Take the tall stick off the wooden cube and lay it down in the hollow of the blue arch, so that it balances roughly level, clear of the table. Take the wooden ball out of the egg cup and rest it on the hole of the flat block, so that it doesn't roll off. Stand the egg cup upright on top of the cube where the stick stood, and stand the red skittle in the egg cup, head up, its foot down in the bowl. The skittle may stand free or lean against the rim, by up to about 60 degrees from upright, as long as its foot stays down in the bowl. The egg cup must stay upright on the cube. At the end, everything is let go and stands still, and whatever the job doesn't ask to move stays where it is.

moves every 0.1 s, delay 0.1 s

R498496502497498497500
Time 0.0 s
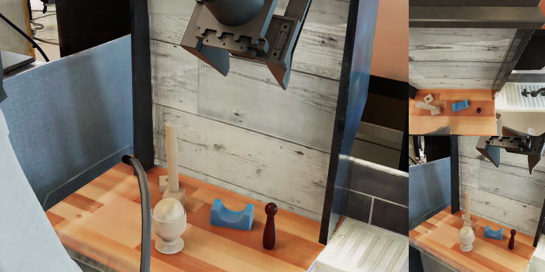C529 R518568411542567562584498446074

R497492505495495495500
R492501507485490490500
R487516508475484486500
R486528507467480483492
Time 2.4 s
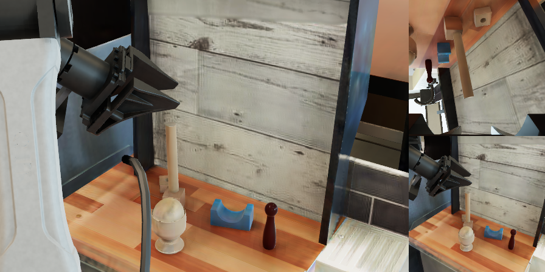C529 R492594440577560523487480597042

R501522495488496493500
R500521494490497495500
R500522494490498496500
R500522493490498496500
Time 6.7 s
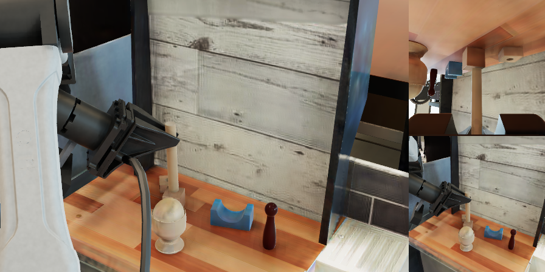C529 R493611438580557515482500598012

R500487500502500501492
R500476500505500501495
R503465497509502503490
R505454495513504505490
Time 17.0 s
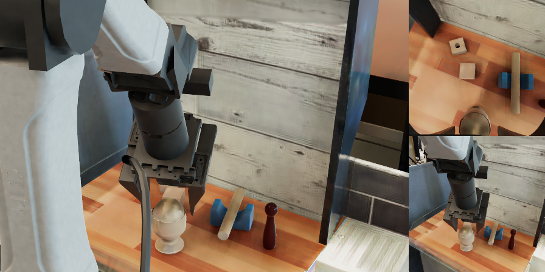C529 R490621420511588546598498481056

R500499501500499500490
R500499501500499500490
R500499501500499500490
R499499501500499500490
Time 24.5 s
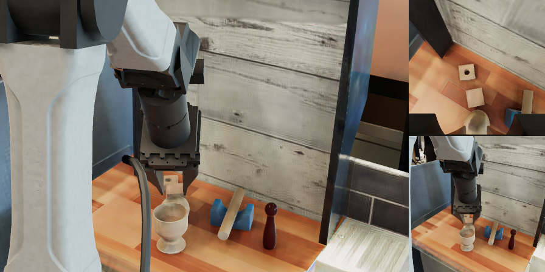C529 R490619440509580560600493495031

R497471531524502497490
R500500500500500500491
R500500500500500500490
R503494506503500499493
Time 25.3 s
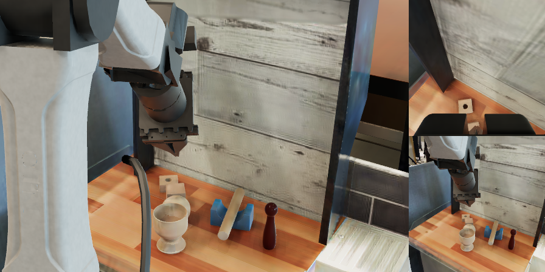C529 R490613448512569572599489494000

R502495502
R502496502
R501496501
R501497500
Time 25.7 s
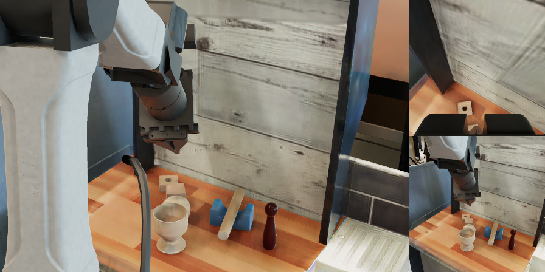C529 R490613448512568572599489494000

R501497500
R502493503500500500512
R503489506500500501512
R503493501497500502520
R503497498495500502508
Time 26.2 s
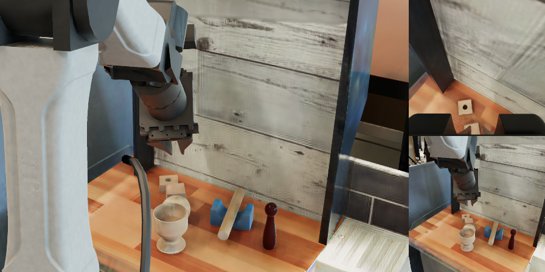C529 R490612448511570571599489495016

R503505492492500503518
R504509490490500504510
R503509489490500504518
R502511490490500505510
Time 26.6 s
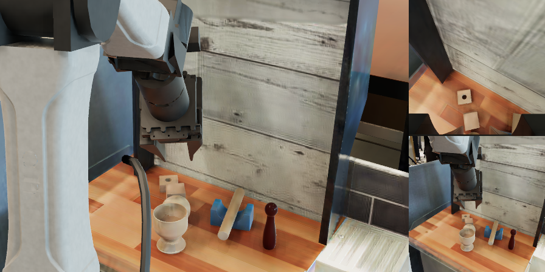C529 R491615443511577562599491495040

R500513488489500506518
R500515487488500506510
R499522487490499506510
R497528487492499505500
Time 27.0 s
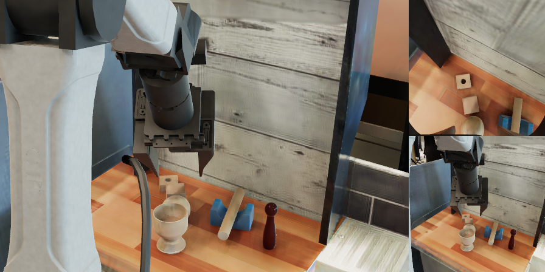C529 R492620437508585552600494495060

R497525490494499504500
R496522491495499504500
R496518492496500503500
R497516492496500503500
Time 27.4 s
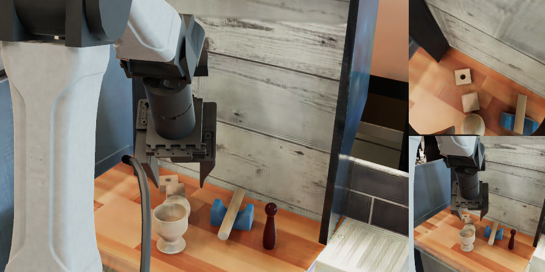C529 R492622437507586551600495495061

R497515492496500503500
R497515492496500503500
R497515492496500503500
R497515492496500503500
R497513492496500503500
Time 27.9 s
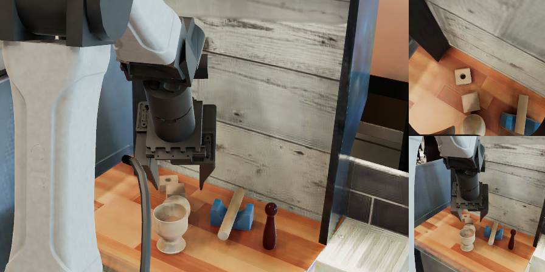C529 R491625435506587549600496495061

R498507496
hold
hold
hold
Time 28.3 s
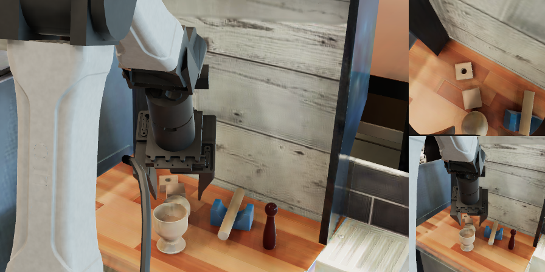C529 R491626435504588548600497496061

R500503500
R500507501
R499515503499501501500
R498521503
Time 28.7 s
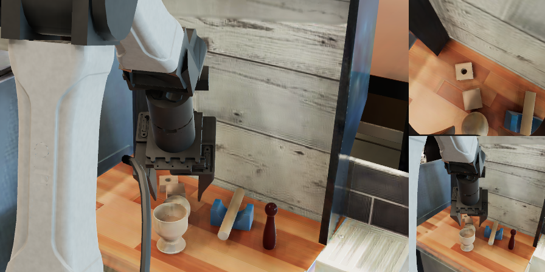C529 R491628435504588548600497496061

R498518501
R498511500498500500500
R498505501
R498503503
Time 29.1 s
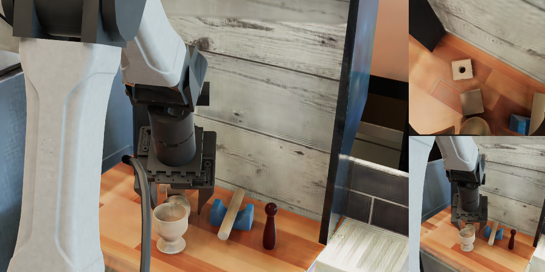C529 R491634435504589546600498495061

R499501504
R500500504
R500499503
R500499504
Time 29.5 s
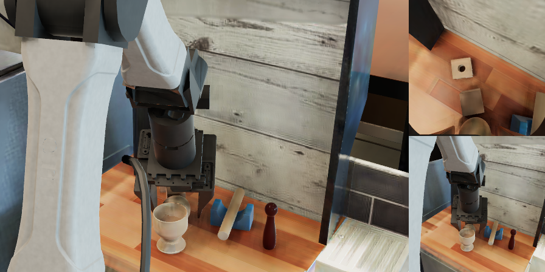C529 R491634435504589545600498495061

R499499504
R500499503
R500499502
R500499502
R500499502
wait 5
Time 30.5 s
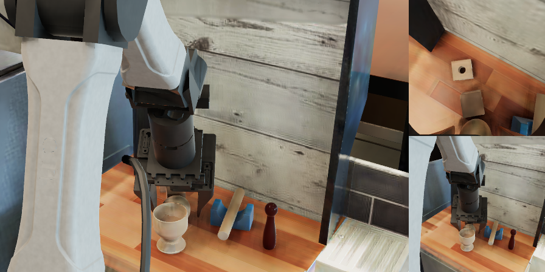C529 R490634435504589546600498495060

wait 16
R500500500500500501495
R500500500500500501495
R500500500500500501490
R501500499500501500490
R501500499500501500495
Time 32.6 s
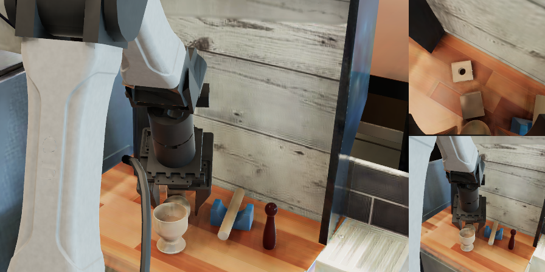C529 R490634436504589546600498495042

R501500499500501500490
R500500499500500500490
R500500499500500500490
R500500499500500500495
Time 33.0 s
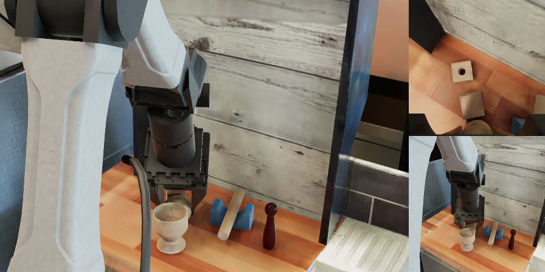C529 R490634436504589546600498495040

R500500499500500500495
R501500499500500500495
R501500499500500500505
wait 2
R501490502502500499500
R501480506505500499500
R501472504506500499500
R501464503507500499500
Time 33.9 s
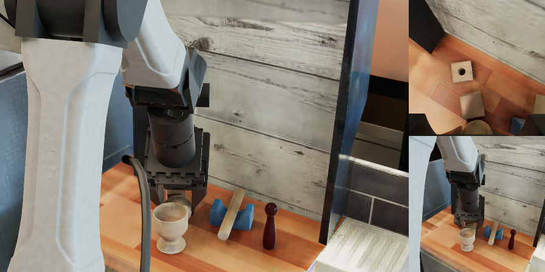C529 R491633436504588547600498495040

R500457501508500498500
R498456499508500498500
R494466510512502497500
R490476521516504497500
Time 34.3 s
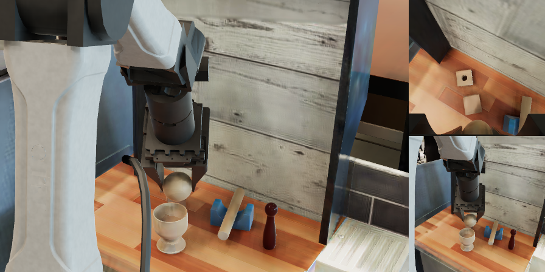C529 R491621439506583556600496494040

R488495525515505498500
R488510521512506500500
R493512521511507501500
R495515520510507501500
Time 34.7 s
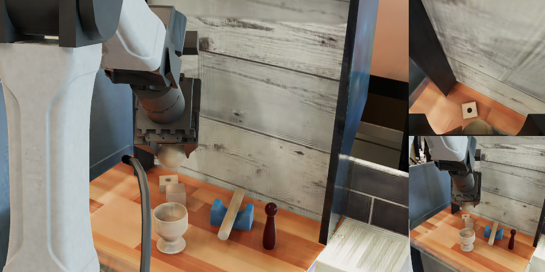C529 R489615453512566574599495489040

R494515517510507501500
R494512517511506502500
R495518507506505502500
R496525497501503502500
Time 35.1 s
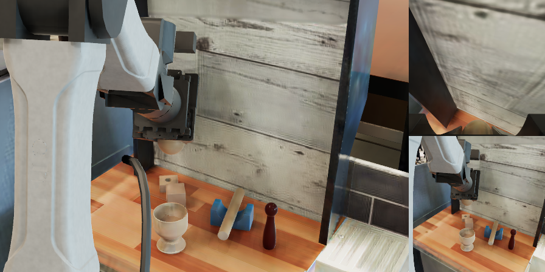C529 R488615462516551584598498482040

R497526490497502501500
R496522490496501501500
R496515492497500500500
R496512493
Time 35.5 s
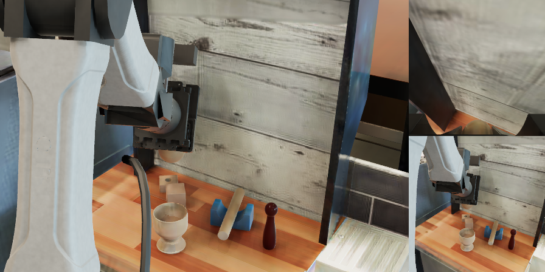C529 R489618462517551584598499481040

R496512493497500500500
R496513492496500501500
R496512492496500501500
R496512492496500501500
R497511493497500500500
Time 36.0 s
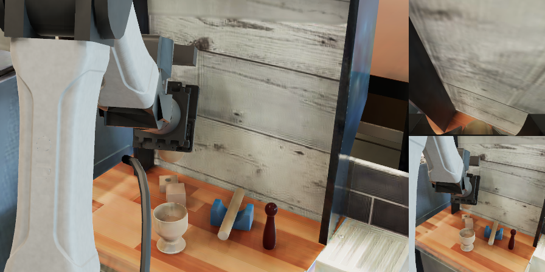C529 R488619461517551584598499481040

R498509495
R499504497
hold
hold
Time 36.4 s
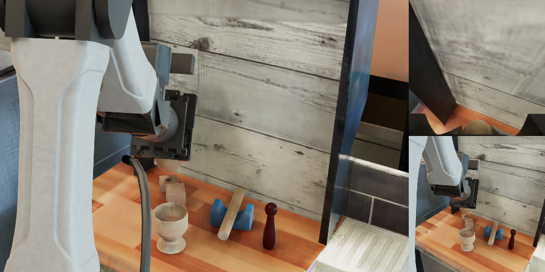C529 R488621460517554583598498481040

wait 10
R500501500
R499503500499500500500
R499508500
R499512500
R500514500
R500516499
R500515498
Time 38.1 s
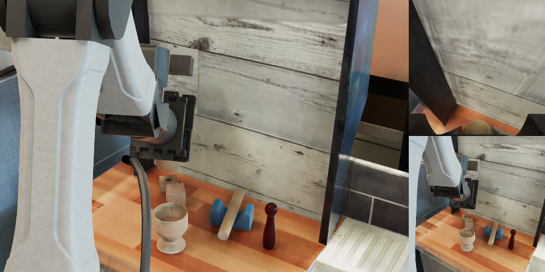C529 R487623460517553583598498481040

R500513499
R500510499
R500510499
R500509499
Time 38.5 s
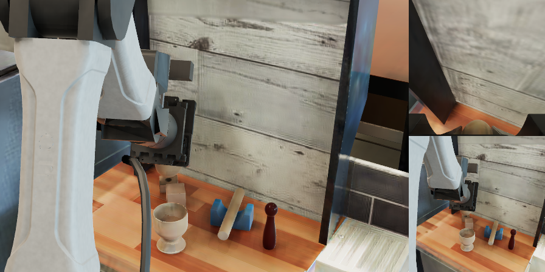C529 R487624460517554583598498481040

R500509499
R500509499
R500508499
R500507499
R500504500
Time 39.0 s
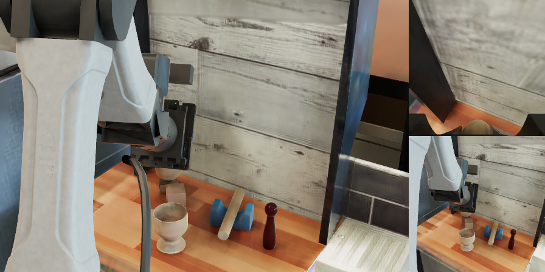C529 R487626459517554582598498481040

hold
hold
hold
R500500500500499500514
R500500500500499500505
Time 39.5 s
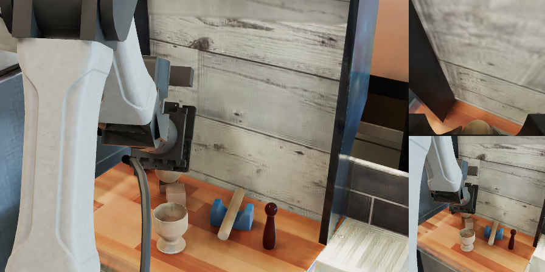C529 R487626460517554582598498481043

R500499501500499500512
R500500500500500501505
R500500500500500501507
hold
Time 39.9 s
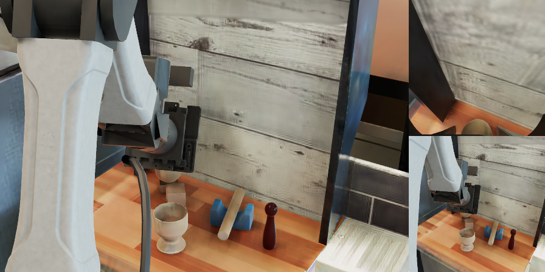C529 R487626460517554582598498481055

R500488500501500500500
R501476499502500500500
R501464492501501500500
R501450487502501500500
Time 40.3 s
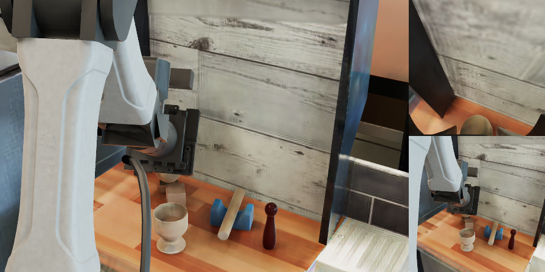C529 R487627457517559579598498481055

R504448470502506501500
R507457453501511502500
R509472439498514503508
R511480435496516503508
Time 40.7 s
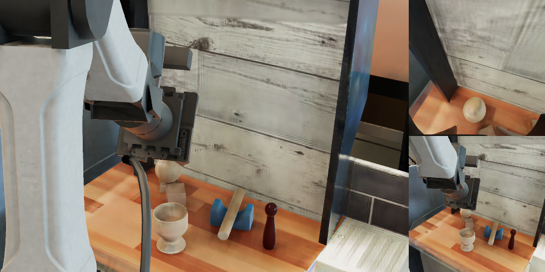C529 R486616443520562576597499476059

R512482436497517503508
R514482439499518502500
R512495460499514501500
R510509479499510500500
